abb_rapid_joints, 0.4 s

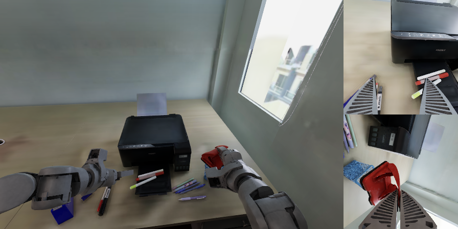R joints -67 -48 -38 -150 -107 -46 64, 485 -185 234, 92 -5 -39, 39 28 88, 4. L joints 89 76 -16 -138 -104 25 47, 460 270 115, 65 -8 -76, 0 -99 10, 119. Base. Camera 46 28 675, 86 -1 -51, -1 -100 0
T_ROB_R: MoveAbsJ [-66.7,-48.1,-37.6,-150.1,-107.0,-46.1,63.7], vmax, fine, tool0;
T_ROB_R: g_MoveTo 4.2;
T_ROB_L: MoveAbsJ [88.9,76.0,-15.8,-137.9,-103.7,25.3,46.5], vmax, fine, tool0;
T_ROB_L: g_MoveTo 119.1;
Set_base [0.0,0.0,0.0];

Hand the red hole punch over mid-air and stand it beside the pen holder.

T_ROB_R: MoveAbsJ [-73.1,-60.6,-20.4,-146.3,-75.9,-52.7,42.4], vmax, fine, tool0;
T_ROB_R: g_MoveTo 0.0;
T_ROB_L: MoveAbsJ [114.7,53.5,-41.4,-146.0,-99.3,29.4,53.8], vmax, fine, tool0;
T_ROB_L: g_MoveTo 120.0;
